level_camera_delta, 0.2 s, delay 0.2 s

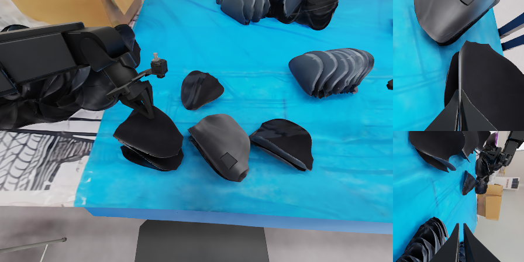R 423 270 272, -88 45 17, -43 -89 13, 6. L -114 353 254, 43 81 -41, -25 -33 -91, 2. Base. Camera 451, 0 86 50, 100 0 0

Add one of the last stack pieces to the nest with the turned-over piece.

R500500500500500500501 L501502500500500500498
